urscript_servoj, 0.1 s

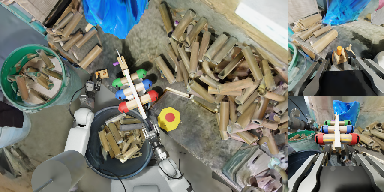R joints -77 71 2 114 11 -14 11, 479 -12 164, 90 35 -25, 36 -93 -1, 43. L joints 29 -58 6 -64 -48 19 -5, 756 293 83, 85 -11 -51, -10 -99 3, 33. Camera 518 -3 1321, 8 0 -100, -2 -100 0
servoj([-1.3394, 1.2477, 0.0321, 1.9928, 0.1938, -0.2436, 0.1946]) # right
rq_move(147) # right
servoj([0.5014, -1.0050, 0.1004, -1.1161, -0.8420, 0.3330, -0.0870]) # left
rq_move(171) # left

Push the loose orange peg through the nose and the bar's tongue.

servoj([-1.3072, 1.2572, 0.0230, 1.9648, 0.1928, -0.2507, 0.1952]) # right
rq_move(160) # right
servoj([0.4763, -1.0270, 0.1139, -1.0627, -0.8295, 0.3160, -0.0683]) # left
rq_move(170) # left
